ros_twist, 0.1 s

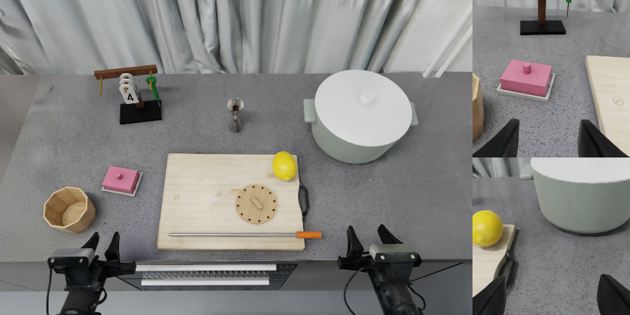R 212 -272 165, 94 6 -34, 4 -100 -6, 63. L 204 291 143, 93 -1 -37, -1 -100 1, 37. Camera 3 -2 870, 48 1 -87, 0 -100 -1

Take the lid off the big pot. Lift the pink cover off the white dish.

right_twist: {linear: {x: 0.000, y: -0.001, z: 0.004}, angular: {x: 0.00, y: 0.00, z: 0.00}}
right_gripper: {position: 0.062}
left_twist: {linear: {x: 0.000, y: 0.000, z: 0.000}, angular: {x: 0.00, y: 0.00, z: 0.00}}
left_gripper: {position: 0.036}
